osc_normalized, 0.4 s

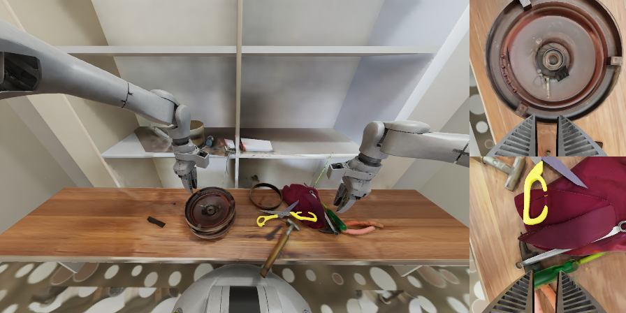R 437 -408 122, 0 0 -100, 97 -24 0, 29. L 504 223 152, 0 0 -100, -97 25 0, 24. Base. Camera 41 27 633, 84 1 -55, 1 -100 0

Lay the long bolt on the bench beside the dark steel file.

[0.000, 0.000, 0.000, 0.000, 0.000, 0.000, 0.51, -0.002, -0.112, -0.510, 0.001, -0.005, 0.052, 0.57, 0.000, 0.000, 0.000]
